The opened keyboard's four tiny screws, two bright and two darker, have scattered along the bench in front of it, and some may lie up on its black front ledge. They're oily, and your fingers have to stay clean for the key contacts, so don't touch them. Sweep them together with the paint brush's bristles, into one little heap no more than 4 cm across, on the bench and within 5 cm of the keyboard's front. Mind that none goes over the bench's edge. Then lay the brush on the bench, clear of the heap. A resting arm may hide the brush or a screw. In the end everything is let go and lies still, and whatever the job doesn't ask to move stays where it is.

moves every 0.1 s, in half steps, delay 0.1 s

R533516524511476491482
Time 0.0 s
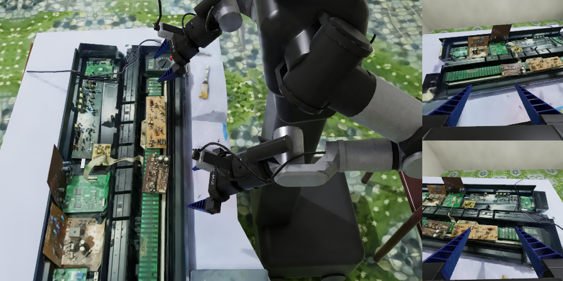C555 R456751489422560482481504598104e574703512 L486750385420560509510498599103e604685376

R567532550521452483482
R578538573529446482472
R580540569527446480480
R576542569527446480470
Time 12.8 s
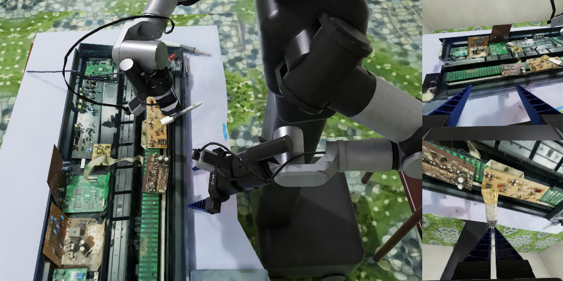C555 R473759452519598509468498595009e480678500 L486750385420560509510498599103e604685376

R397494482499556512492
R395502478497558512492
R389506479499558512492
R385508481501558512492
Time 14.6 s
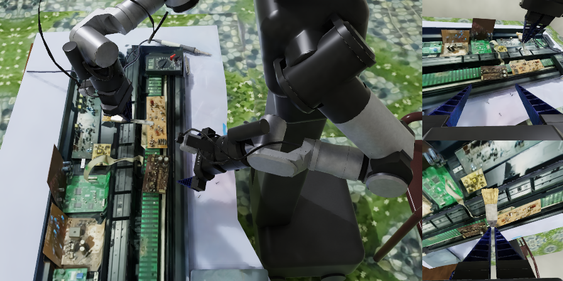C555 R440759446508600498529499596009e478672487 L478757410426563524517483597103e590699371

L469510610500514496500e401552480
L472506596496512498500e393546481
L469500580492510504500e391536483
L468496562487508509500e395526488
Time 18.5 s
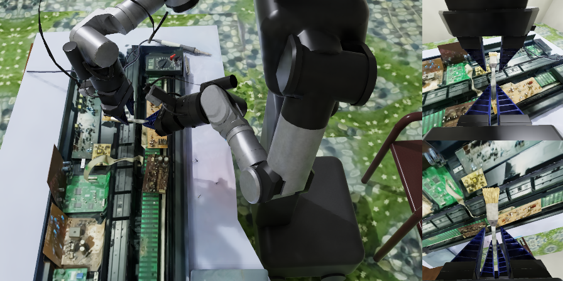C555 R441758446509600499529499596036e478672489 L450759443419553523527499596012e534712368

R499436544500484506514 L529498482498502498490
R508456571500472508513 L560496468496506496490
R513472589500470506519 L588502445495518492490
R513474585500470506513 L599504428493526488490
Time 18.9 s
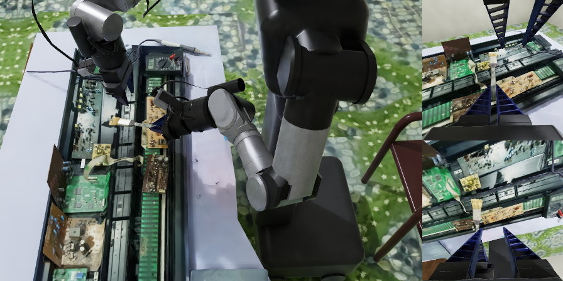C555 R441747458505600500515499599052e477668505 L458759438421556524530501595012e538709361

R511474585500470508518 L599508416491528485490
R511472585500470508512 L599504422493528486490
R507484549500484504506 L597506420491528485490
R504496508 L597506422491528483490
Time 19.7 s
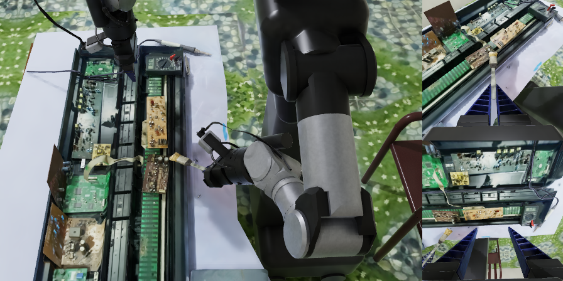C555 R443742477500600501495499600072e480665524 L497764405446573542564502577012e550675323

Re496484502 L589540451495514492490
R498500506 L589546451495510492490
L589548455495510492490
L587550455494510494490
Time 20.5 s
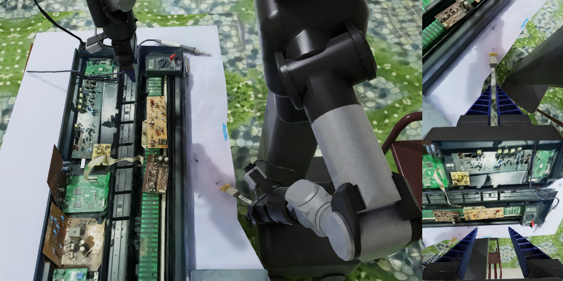C555 R443742476500600500495500600072e480663524 L528781389460580546575500566012e565668323

hold
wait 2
L496510508500498502490
L493518516
L493520514
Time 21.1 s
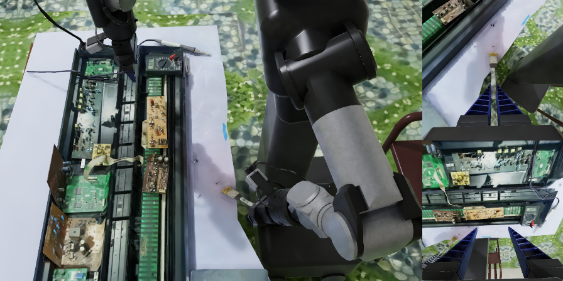C555 R443742476500600500494500600072e480663524 L528783390460580545575500566012e566670324

L493518510
L493516510
L491512511
L489506513
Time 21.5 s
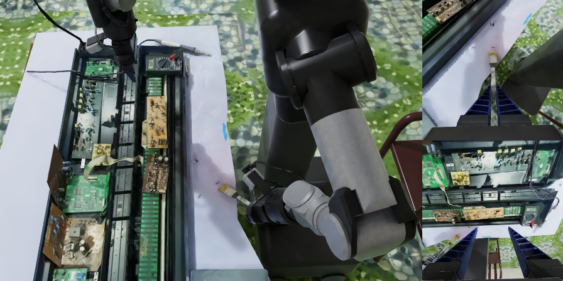C555 R443742476500600500494500600072e480663524 L527787392459579545575501566012e565674325

L485502517
L478500527
L472498536
L470498538
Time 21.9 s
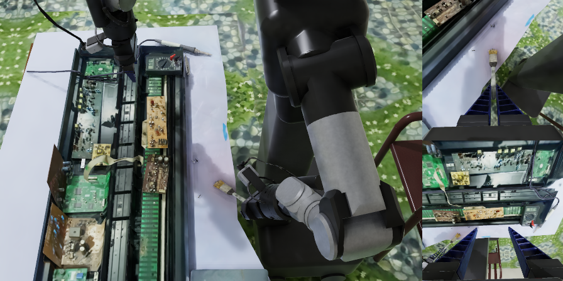C555 R443742476500600500494500600072e480663524 L523788395460580544575501567012e561677326

L472498538
L472498536
L472498538
L470498538
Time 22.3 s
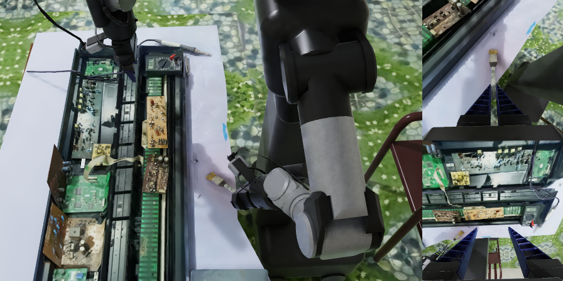C555 R443742476500600500494500600072e480663524 L517788402459580545575501567012e554682328

L472498538
L472498534
L474498532
L480498527
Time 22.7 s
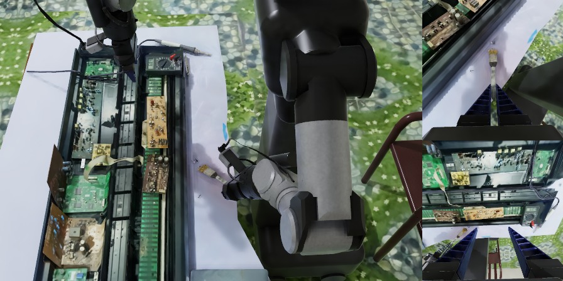C555 R443742476500600500494500600072e480663524 L511788409459580545575501567012e549687330

L485498523
L498478508
L506456496
L499460456500512498490
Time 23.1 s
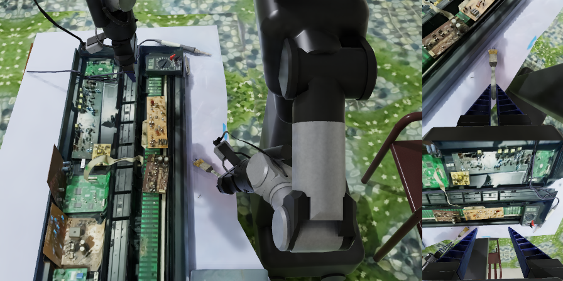C555 R443742476500600500494500600072e480663524 L508785412459579545575501567012e545686330

L487470425500526498490
L470482402496532502490
L474488406496534500490
L470496402496534500490
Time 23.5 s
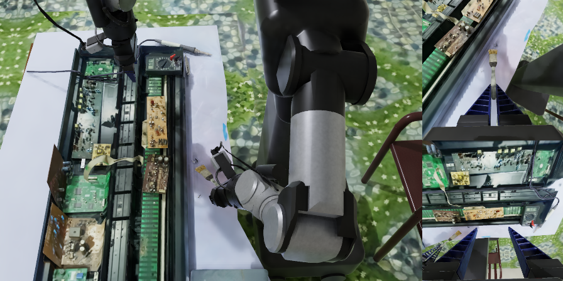C555 R443742476500600500494500600072e480663524 L506779398469580552586500551012e539671322

L466500402496534502490
L466510404496532502490
L467514410496532500490
L469522416496530500490
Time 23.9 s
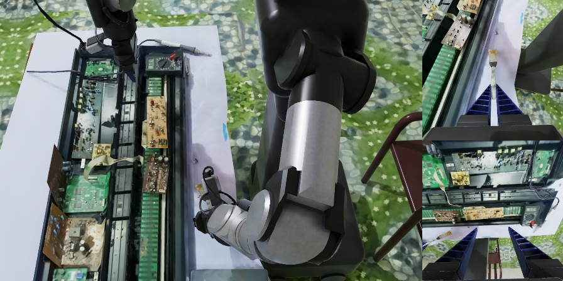C555 R443742476500600500494500600072e480663524 L500779379483580557596500528012e531661321

L468528426496528500490
L483520457498514500490
L491508483
hold
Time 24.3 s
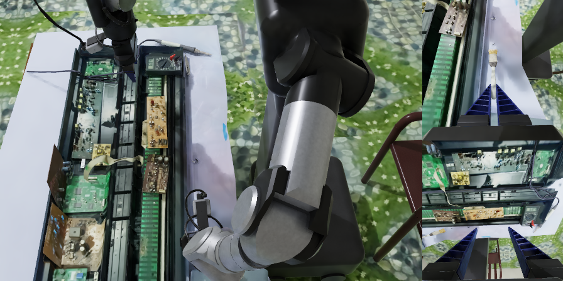C555 R443742476500600500494500600072e480663524 L496783368492581558599501513012e526663323

hold
hold
L500508506498502500490
L499518510496502500490
L499518512
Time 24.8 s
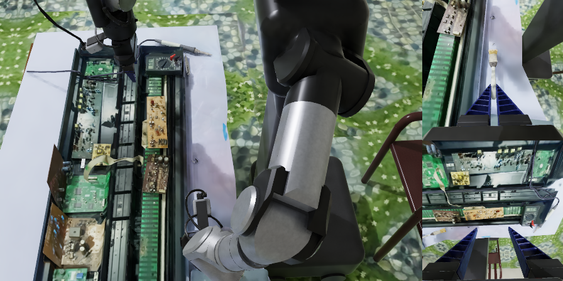C555 R443742476500600500494500600072e480663524 L496785368492582557599500513012e526664323

L499514510
L497510514
L497506518
L499502522
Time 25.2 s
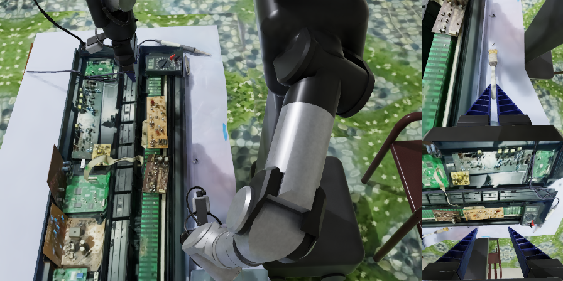C555 R443742476500600500494500600072e480663524 L495787371492582557599501513012e524666324

L500500526
L498498538
L495498550
L497498554
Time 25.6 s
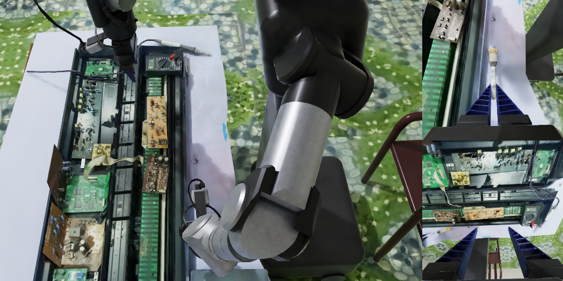C555 R443742476500600500494500600072e480663524 L494787377492582556599501513012e522667325

L497500552
L497500552
L497500554
L497500552
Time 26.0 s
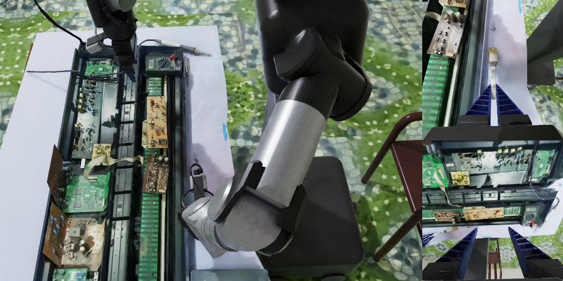C555 R443742476500600500494500600072e480663524 L493788388492582556599501513012e516668328

L497498550
L497498550
L497500550
L498500540
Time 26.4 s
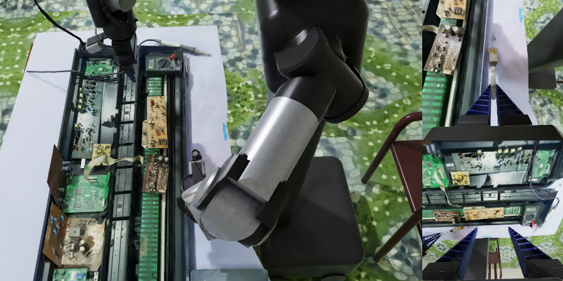C555 R443742476500600500494500600072e480663524 L492788398492582557599501513012e510668333

L498498530
L502482508
L504466492
L514470465500496500490
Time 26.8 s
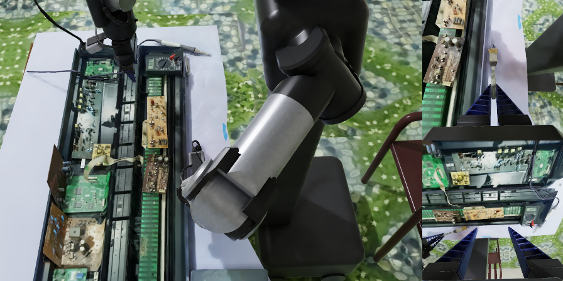C555 R443742476500600500494500600072e480663524 L492785403493582557599501512012e507668334

L527480450502492500490
L536492442502490498490
L533498444502488498490
L529504446502488500490
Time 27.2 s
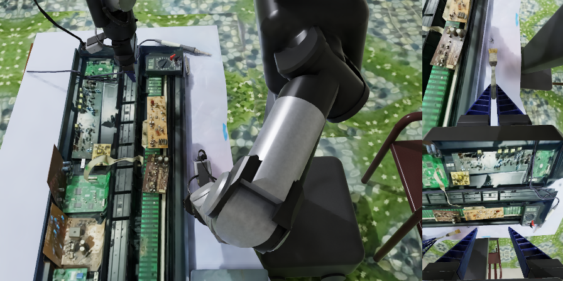C555 R443742476500600500494500600072e480663524 L496782393490581557598500518012e516664327

L529510446502490500490
L516508465500494500490
L505502486
hold
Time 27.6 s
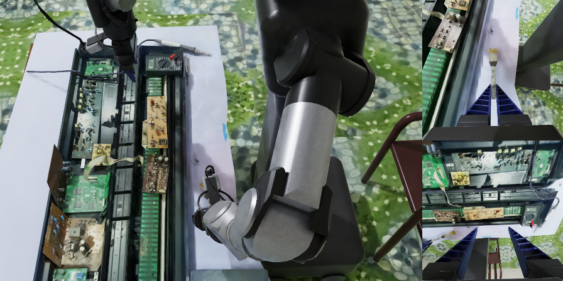C555 R443742476500600500494500600072e480663524 L501783385487581557597500523012e527665323

hold
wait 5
L500510496
L502522494
L502526492498498500490
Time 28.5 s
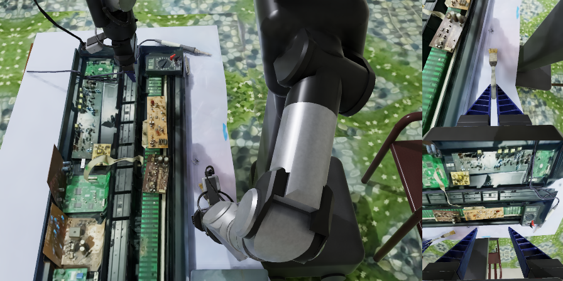C555 R443742476500600500494500600072e480663524 L501784384486581557597500523012e528665323

L502526492
L501532490
L503540488
L503540488
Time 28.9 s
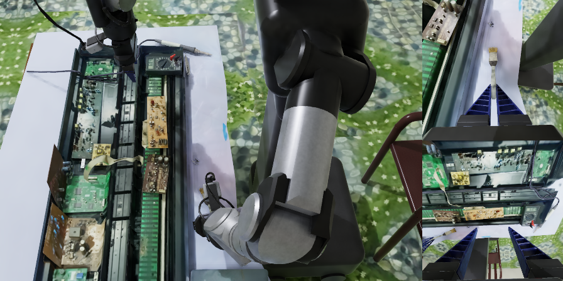C555 R443742476500600500494500600072e480663524 L502790382486581557597501523012e529670324

L503538490
L500532494
L500526496
L500514498
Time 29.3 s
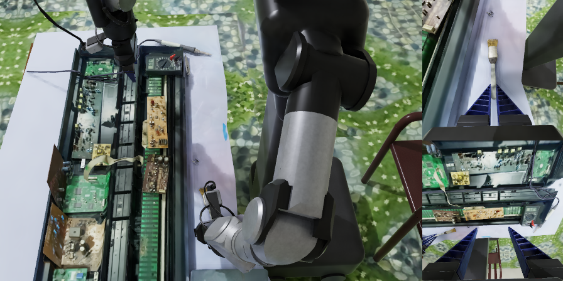C555 R443742476500600500494500600072e480663524 L502797381486581557597500523012e531676326

L500506498
hold
hold
hold
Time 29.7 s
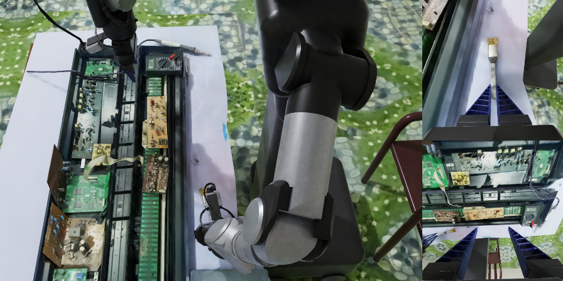C555 R443742476500600500494500600072e480663524 L502798380486581556597500523012e532678327

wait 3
L500500502500500500525
L500500500500500500525
L500500500500500500519
hold
